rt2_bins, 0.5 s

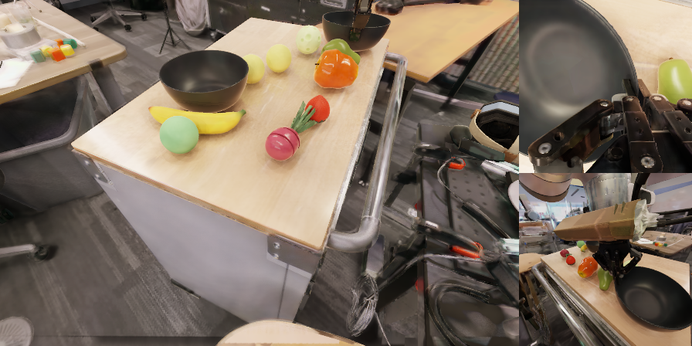R 443 -226 59, 2 -15 -99, -17 97 -15, 6. Camera 389 460 294, 27 -60 -75, -92 -40 -1

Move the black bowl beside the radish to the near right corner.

0 128 128 128 128 129 127 255
